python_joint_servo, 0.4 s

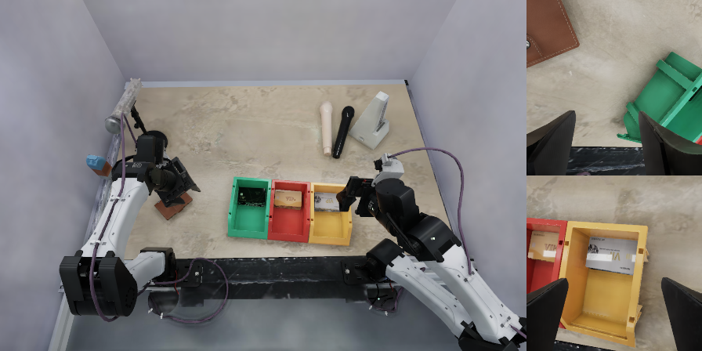R joints 34 22 36 -49 18 29, 171 -229 169, 81 20 -55, 6 -97 -25, 86. L joints -2 62 48 -54 11 -37, 211 245 116, 36 -21 -91, 45 -81 37, 54. Camera -176 25 933, 48 0 -88, -2 -100 0
right.servo_j([0.586, 0.382, 0.627, -0.852, 0.306, 0.500])
right.gripper.move(0.086)
left.servo_j([-0.038, 1.085, 0.833, -0.937, 0.189, -0.641])
left.gripper.move(0.054)

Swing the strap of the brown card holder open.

left.servo_j([0.164, 1.530, 1.095, -1.210, 0.184, -0.562])
left.gripper.move(0.038)
